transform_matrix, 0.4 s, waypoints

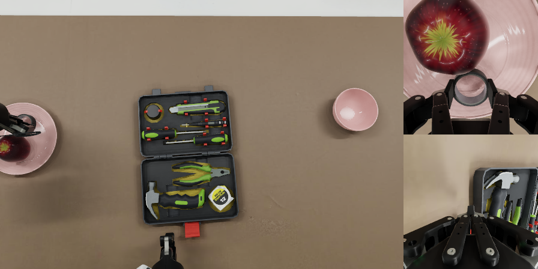R 308 71 48, 50 3 -87, 86 5 50, 0. L 606 472 37, 7 -4 -100, 47 88 -1, 49. Camera 439 7 869, 16 -2 -99, -1 -100 2
right matrix: -0.058 0.865 0.499 0.308 0.998 0.050 0.029 0.071 0.000 0.500 -0.866 0.048; gripper: 0.000
left matrix: -0.880 0.471 0.069 0.606 0.469 0.882 -0.043 0.472 -0.081 -0.005 -0.997 0.037; gripper: 0.049

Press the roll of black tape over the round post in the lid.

right matrix: -0.057 0.865 0.499 0.308 0.998 0.049 0.030 0.071 0.001 0.500 -0.866 0.048
left matrix: -0.791 0.608 0.070 0.608 0.607 0.794 -0.039 0.417 -0.079 0.011 -0.997 0.108; gripper: 0.009
